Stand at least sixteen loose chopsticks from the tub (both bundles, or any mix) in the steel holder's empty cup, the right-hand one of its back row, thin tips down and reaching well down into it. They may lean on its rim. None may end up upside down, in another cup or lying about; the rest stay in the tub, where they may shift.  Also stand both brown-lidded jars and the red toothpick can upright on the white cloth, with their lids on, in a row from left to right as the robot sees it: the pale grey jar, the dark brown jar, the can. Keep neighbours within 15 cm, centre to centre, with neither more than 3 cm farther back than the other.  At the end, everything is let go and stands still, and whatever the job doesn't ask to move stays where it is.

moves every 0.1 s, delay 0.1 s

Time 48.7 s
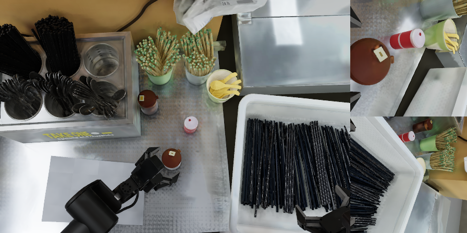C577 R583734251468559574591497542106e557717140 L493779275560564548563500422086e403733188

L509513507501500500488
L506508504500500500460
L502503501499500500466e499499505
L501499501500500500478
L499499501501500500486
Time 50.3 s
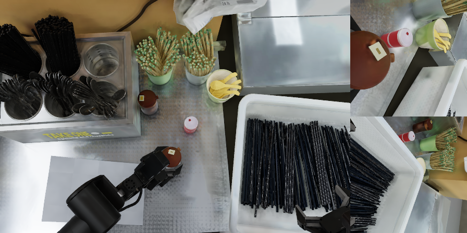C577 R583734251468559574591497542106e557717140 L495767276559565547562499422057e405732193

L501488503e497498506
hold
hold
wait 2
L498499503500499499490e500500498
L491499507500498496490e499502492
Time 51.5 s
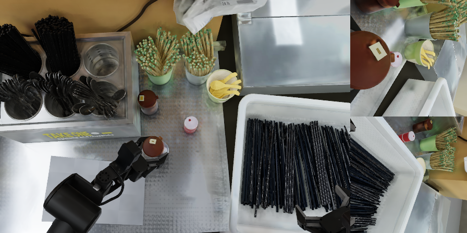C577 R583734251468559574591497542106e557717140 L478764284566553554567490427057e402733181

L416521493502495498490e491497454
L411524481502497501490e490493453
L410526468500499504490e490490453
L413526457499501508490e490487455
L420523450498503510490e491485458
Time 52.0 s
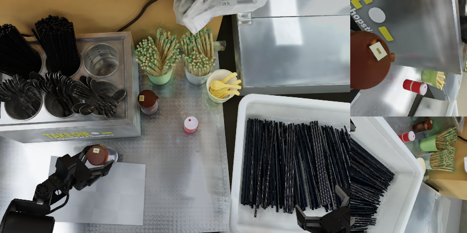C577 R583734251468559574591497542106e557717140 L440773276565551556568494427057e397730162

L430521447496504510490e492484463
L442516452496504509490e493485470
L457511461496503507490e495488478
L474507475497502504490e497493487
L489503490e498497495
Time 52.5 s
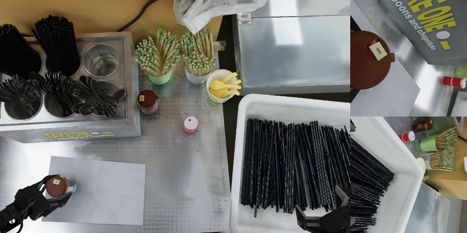C577 R583734251468559574591497542106e557717140 L410781254560564548563500422057e394724146

L497501498
hold
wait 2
L500504499
L500508499
L500506500500500500520
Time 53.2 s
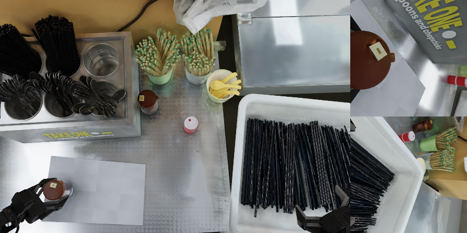C577 R583734251468559574591497542106e557717140 L409782253560564548563500422057e393723146

L500501501500500500520
L500500500500500500516
hold
hold
hold
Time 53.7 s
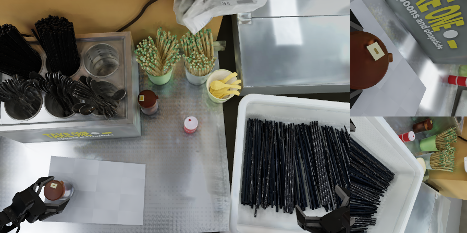C577 R583734251468559574591497542106e557717140 L409782253560564548562500422076e393723145

hold
L498485498
L497468497
L496459498
L496459497
L495459497500500501512
L495460497500500501512
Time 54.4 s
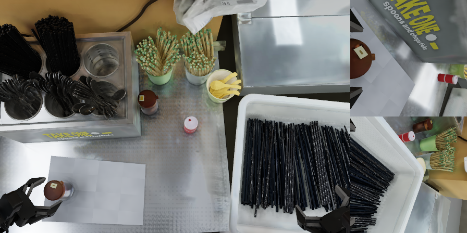C577 R583734251468559574591497542106e557717140 L407766252560564548562499422078e392721142

L497476499501500501508
L499493500
hold
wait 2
L504501503500499498500e502502502
L517505513501498493500e505507508
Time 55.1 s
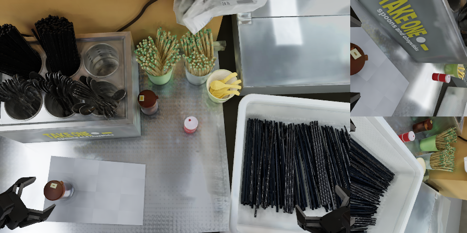C577 R583734251468559574591497542106e557717140 L407758252560564548563500422088e391720142

L535510525502496488500e509514517
L552513535502495483500e514519524
L569513540501496480500e517521532
L582512542499497479500e520522538
L592509540497499480500e521520542
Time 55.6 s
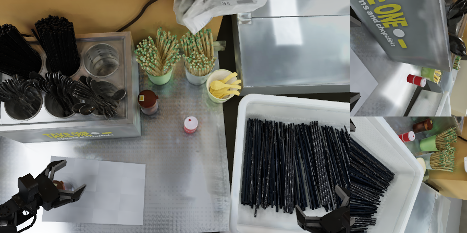C577 R583734251468559574591497542106e557717140 L435764269571543555567481429088e398728154

L596506535495501483500e521517544
L596503527494502486500e521513542
L589502518494503489500e519509538
L576502509495505493500e516506533
L558502504496505496500e512503526
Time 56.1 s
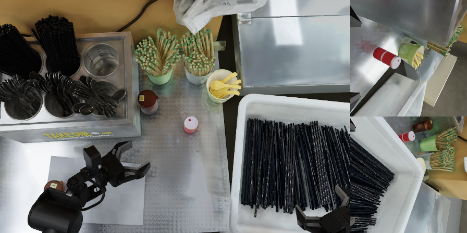C577 R583734251468559574591497542106e557717140 L480767280581532550559458431088e408734171

L535500501498503498500e507502516
L514500500e503500506
L503500500
hold
hold
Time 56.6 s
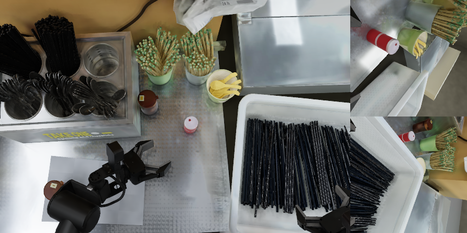C577 R583734251468559574591497542106e557717140 L489767280582531547557456430088e411735180

hold
L505502505501500503500e502500507
L517509518505502512500e505500524
L528513531510504521500e509498542
L530509540515504525500e510494551
L524504538516504524500e509492547
L515500526512503516500e506493532
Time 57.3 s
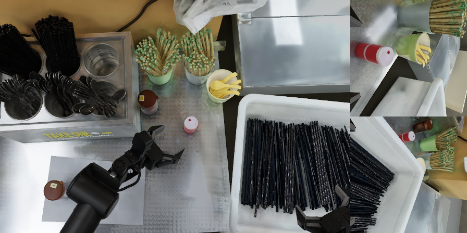C577 R583734251468559574591497542106e557717140 L498773293571547552564488424088e414734192

L507498511505502507500e503496514
L502500502
hold
hold
hold
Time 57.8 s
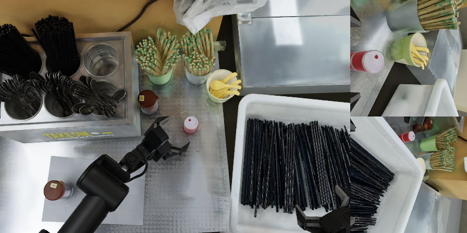C577 R583734251468559574591497542106e557717140 L501772298567550554562500422088e417732200

hold
L509511506500500500482
L517522512500500500482
L513516508500500500487
L511515509500500500495e503493519
L515519513e508489526
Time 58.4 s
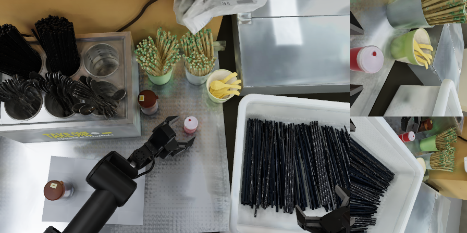C577 R583734251468559574591497542106e557717140 L507778301568550554562500422070e421731203

L512519512500500501488
L511513509500500501488
L505507505500500500462
L501502502500500500468e498497506
L499500500500500500480e495498504
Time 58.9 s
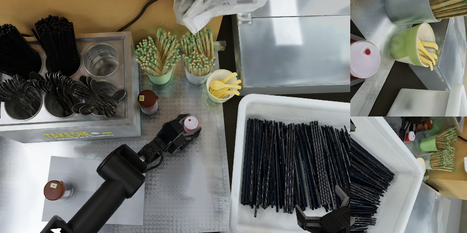C577 R583734251468559574591497542106e557717140 L512785305568550554563499422040e426728211

L498500501501500501487
L499500501500500500487
L499500500500500500487
hold
hold
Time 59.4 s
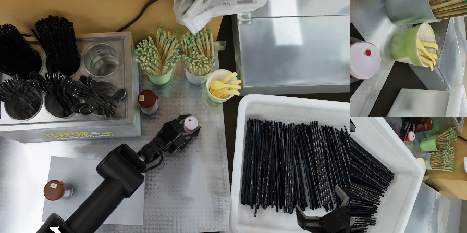C577 R583734251468559574591497542106e557717140 L511785305568550554562500422040e425727211

L500496500
L500492500
L500479500
L500468500e480497506
L501460501e478494510
